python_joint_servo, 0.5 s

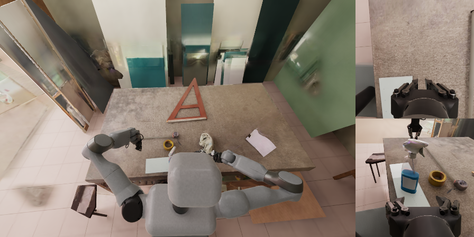R joints 34 10 -96 117 50 -3 -26, 388 -116 197, 26 74 -62, 96 -24 12, 82. L joints 122 51 -48 -85 132 -10 -44, 491 352 136, 0 0 -100, 100 2 0, 21. Camera -91 5 1337, 62 0 -79, -1 -100 -1
right.servo_j([0.585, 0.170, -1.684, 2.044, 0.870, -0.047, -0.458])
right.gripper.move(0.082)
left.servo_j([2.135, 0.891, -0.845, -1.478, 2.300, -0.181, -0.768])
left.gripper.move(0.021)

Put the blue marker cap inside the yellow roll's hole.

right.servo_j([0.647, 0.184, -1.669, 1.848, 0.719, 0.015, -0.721])
right.gripper.move(0.071)
